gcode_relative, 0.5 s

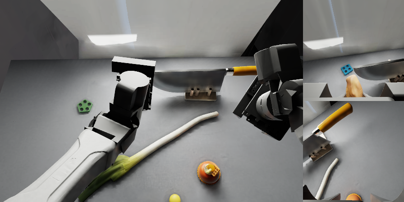R 388 -197 205, 42 -23 -88, -55 -83 -4, 58. L 496 85 157, 90 -6 -44, -8 -100 -3, 28. Camera 142 32 736, 49 2 -87, 5 -100 0

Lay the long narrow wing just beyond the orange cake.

T1 G91 G1 X7.0 Y10.4 Z-12.8 A3.3 B5.0 C-8.4 S57.4
T2 G91 G1 X-29.2 Y-61.6 Z-5.5 A-0.4 B-3.1 C-19.4 S0.0
